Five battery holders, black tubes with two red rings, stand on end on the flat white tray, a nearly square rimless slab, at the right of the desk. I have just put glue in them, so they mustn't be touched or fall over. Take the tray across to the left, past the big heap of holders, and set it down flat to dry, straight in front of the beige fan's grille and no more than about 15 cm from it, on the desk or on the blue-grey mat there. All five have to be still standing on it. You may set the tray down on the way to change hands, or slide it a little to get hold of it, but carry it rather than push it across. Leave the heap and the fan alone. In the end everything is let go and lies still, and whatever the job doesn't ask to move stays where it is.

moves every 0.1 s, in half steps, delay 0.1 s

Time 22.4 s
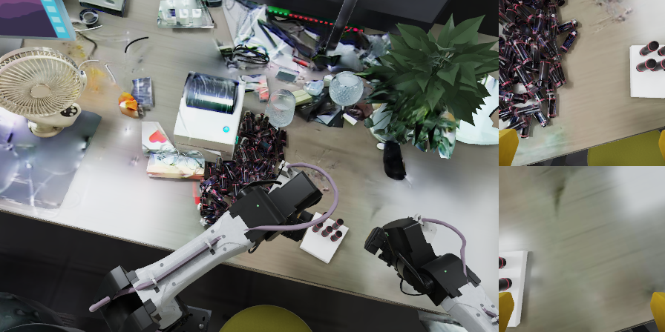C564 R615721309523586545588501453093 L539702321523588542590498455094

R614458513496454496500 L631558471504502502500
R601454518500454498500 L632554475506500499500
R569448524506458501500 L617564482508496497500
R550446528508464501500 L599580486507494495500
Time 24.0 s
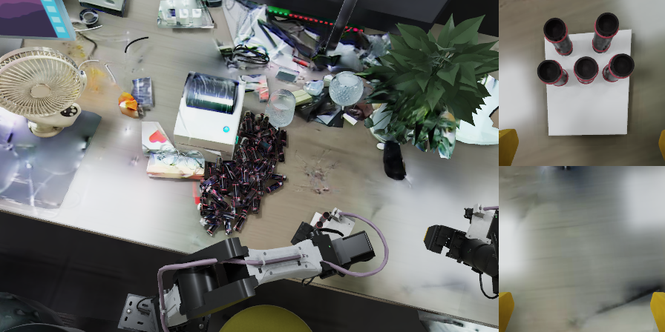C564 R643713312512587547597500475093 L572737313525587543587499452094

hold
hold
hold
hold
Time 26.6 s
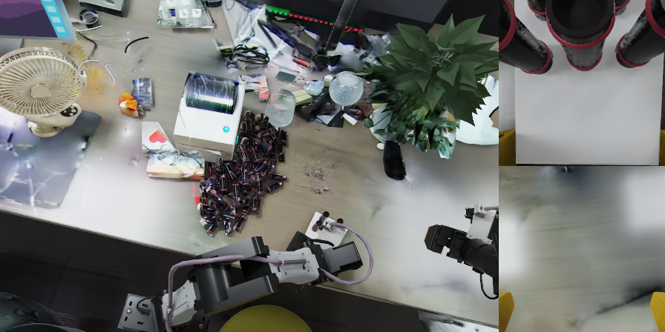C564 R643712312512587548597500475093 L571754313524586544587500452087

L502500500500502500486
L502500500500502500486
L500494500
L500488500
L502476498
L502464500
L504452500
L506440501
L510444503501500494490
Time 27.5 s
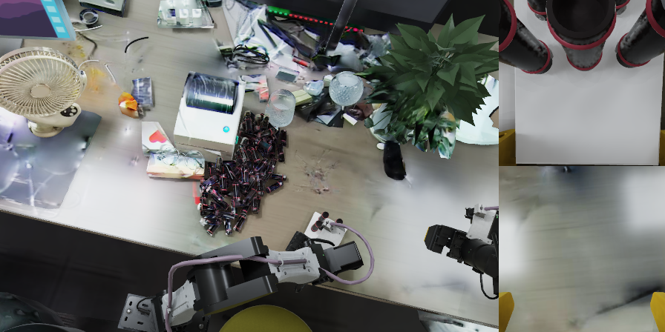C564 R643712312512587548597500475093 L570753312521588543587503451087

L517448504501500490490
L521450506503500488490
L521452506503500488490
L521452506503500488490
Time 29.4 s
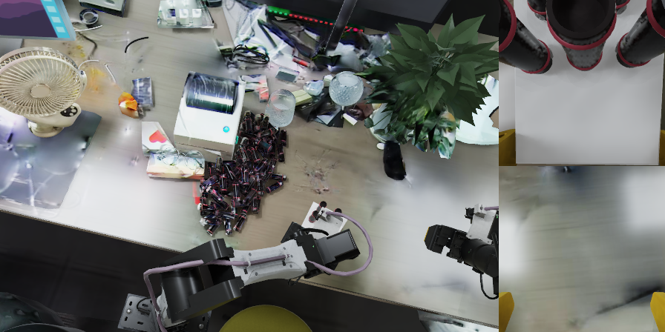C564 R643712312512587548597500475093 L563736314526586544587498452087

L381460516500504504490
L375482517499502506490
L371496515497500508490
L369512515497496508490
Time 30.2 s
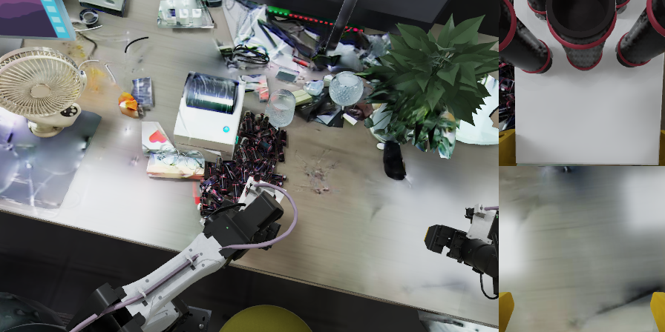C564 R643712312512587548597500475093 L521724323521585549593498463087

L374526511493480505490
L377528512493480505490
L379528512491478505490
L383530512490478503490
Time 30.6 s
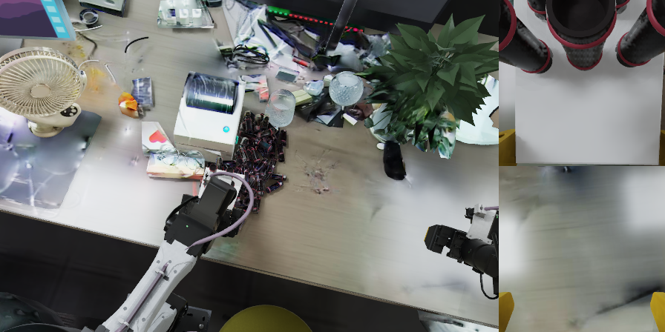C564 R643712312512587548597500475093 L498724328510584553598499481087

L385532513490478503490
L387532517492478501490
L390532521492478499490
L391532529492478499490
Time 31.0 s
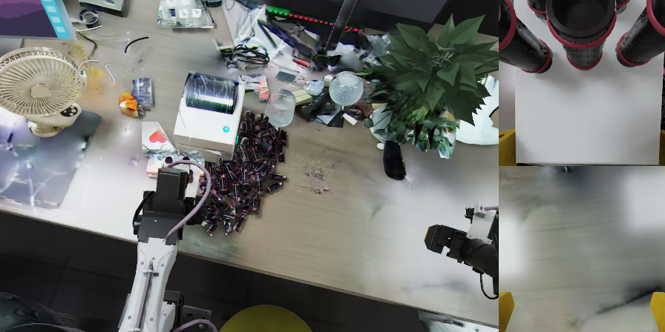C564 R643712312512587548597500475093 L475724332498585553600501502087

L391528535494478499490
L393516547498480498490
L391510553500480498490
L390512555500482498490
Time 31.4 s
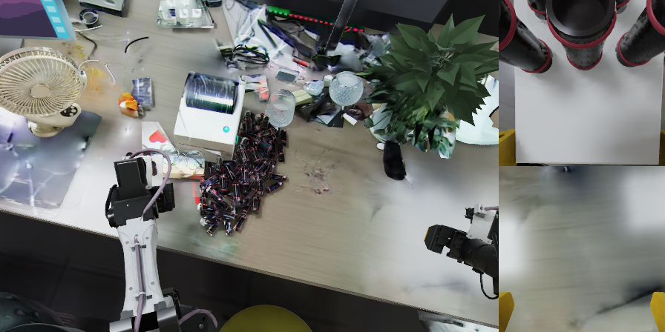C564 R643712312512587548597500475093 L455728337488587549598502521087

L390516555500484496490
L388520555502488496490
L388524555502490496490
L390534555502494496490
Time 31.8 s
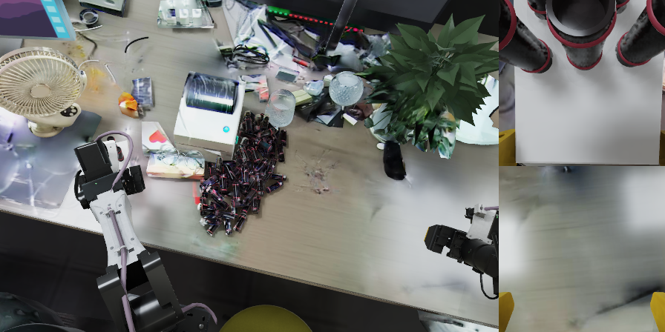C564 R643712312512587548597500475093 L435729345482587546594502533087

L392542555
L395554552
L397560552502506496490
L413570546502506496490
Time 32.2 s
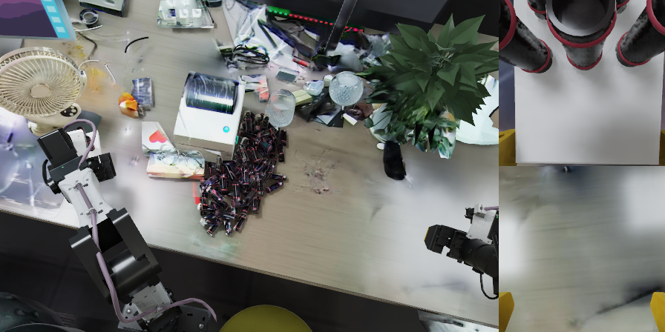C564 R643712312512587548597500475093 L415735353480587546593502538087

L426576541502506496490
L457576527502508496490
L476574519502506496490
L491562511502506496490
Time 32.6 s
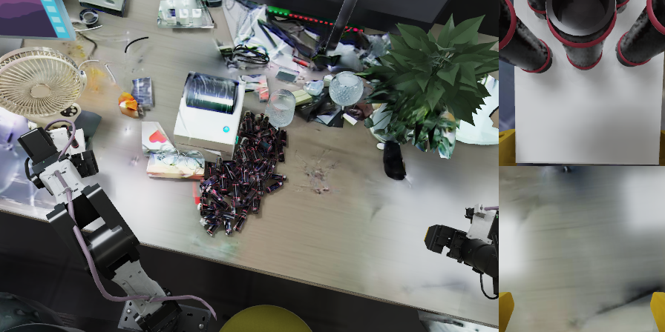C564 R643712312512587548597500475093 L403744358479586546593502537087

L499558506499504494490
L504554500497504492490
L506554497497504492490
L508546497499502492490
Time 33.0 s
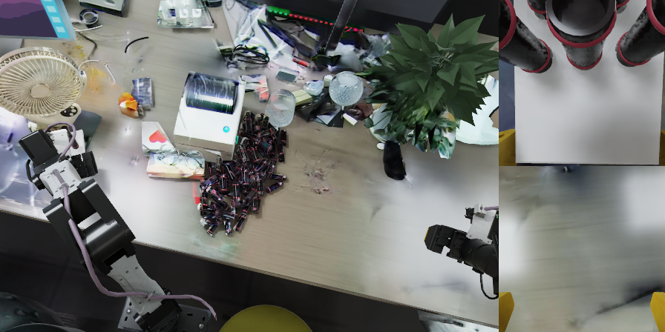C564 R643712312512587548597500475093 L401748360479586547593503536087

L507540495499502492490
L511540493497502490490
L511540491497502490490
L511540491497502490490
L511540491497502490490
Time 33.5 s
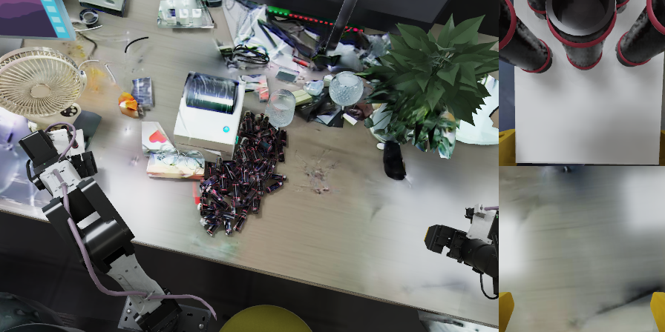C564 R643712312512587548597500475093 L401749360479585548593503536087

L511536493497502492490
L509524493
L506510497
hold
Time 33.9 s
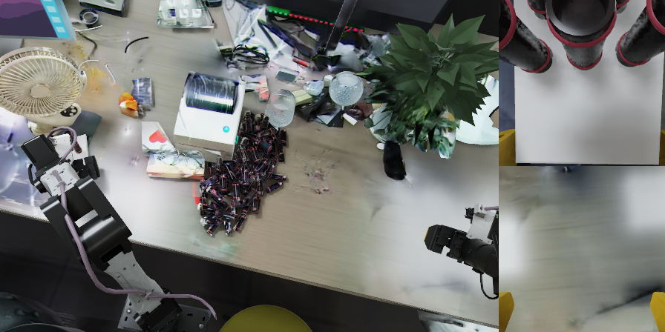C564 R643712312512587548597500475093 L402754359482587547594500535087

hold
hold
hold
L500500500500500500514
L500500498500500500508
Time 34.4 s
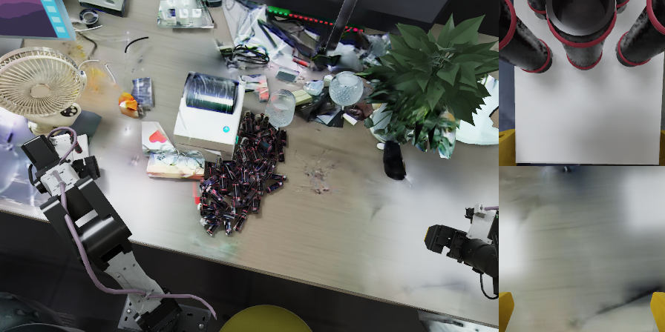C564 R643712312512587548597500475093 L402754359483587547594500535087

L500500500500500500506
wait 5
L501500494
L503500490
L506498483
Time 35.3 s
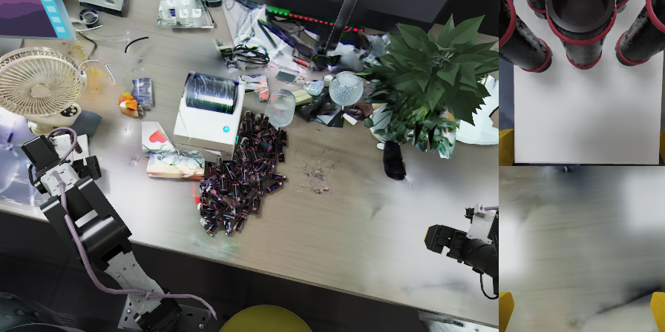C564 R643712312512587548597500475093 L402754359483587547594500535093

L507492477
L514488462
L517484454
L517462458
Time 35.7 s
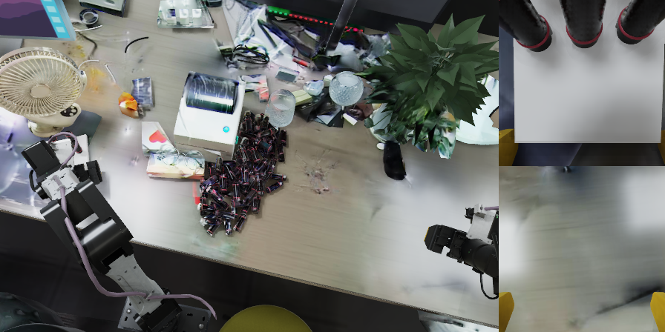C564 R643712312512587548597500475093 L404754355483587547594500534093

L514440464
L509394477
L504358485507500505500
L496336498509502509500
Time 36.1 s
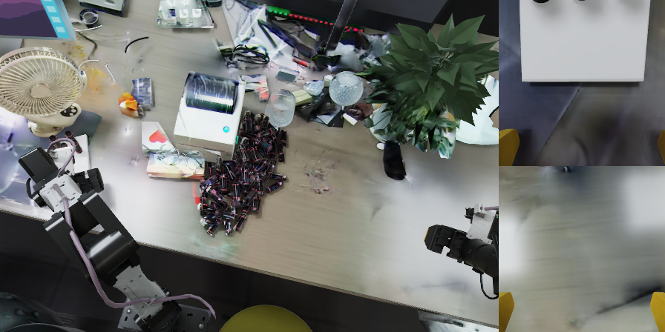C564 R643712312512587548597500475093 L408748347487590542593497536093

L485326508514502513500
L485352510514502513500
L489380507511500511500
L493420507509500509500
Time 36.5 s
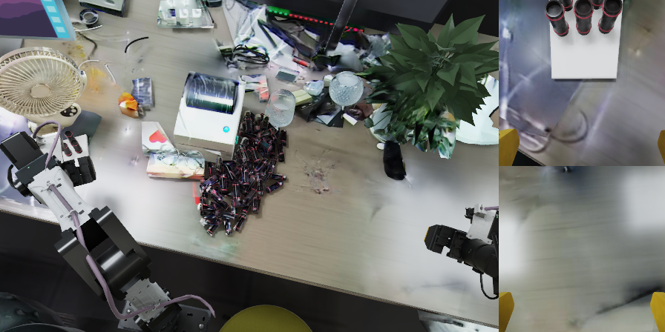C564 R643712312512587548597500475093 L407728346485589544594498535093

L495444507509500507500
L496456504507500507500
L496458504507500507500
L496458504507500507500
L495458505507500507500
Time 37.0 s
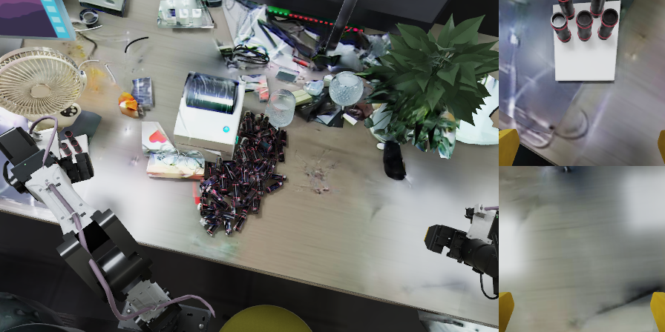C564 R643712312512587548597500475093 L407725346485588544594498535093

L495462505507500507500
L496476504504500504500
L500492500
hold
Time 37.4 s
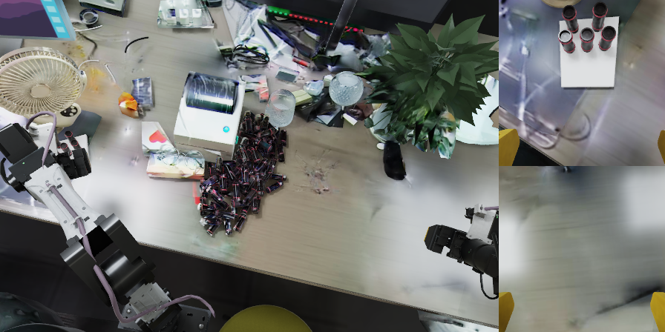C564 R643712312512587548597500475093 L406719347482586547594500535093

hold
hold
hold
hold
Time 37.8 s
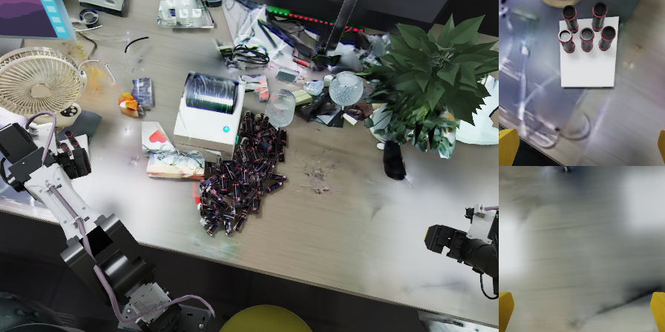C564 R643712312512587548597500475093 L406719347482586547594500535093

hold
hold
hold
hold
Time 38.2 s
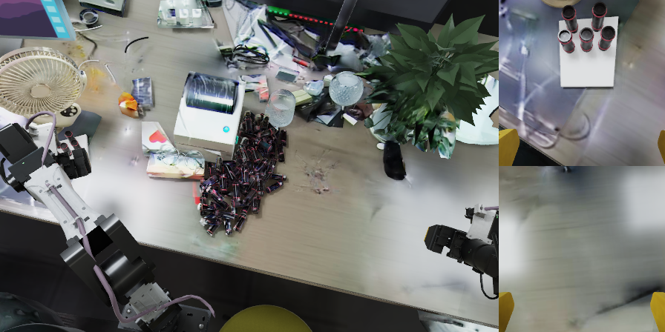C564 R643712312512587548597500475093 L406719347482586547594500535093

hold
hold
hold
hold
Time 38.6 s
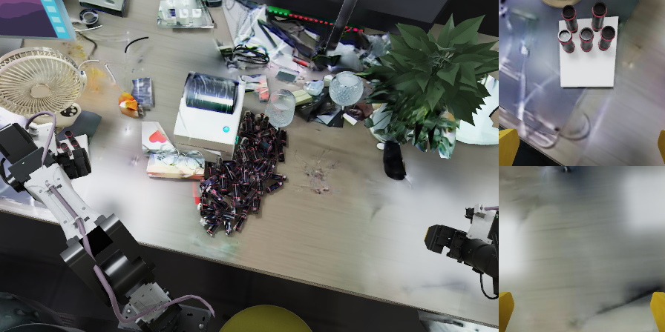C564 R643712312512587548597500475093 L406719347482586547594500535093

done
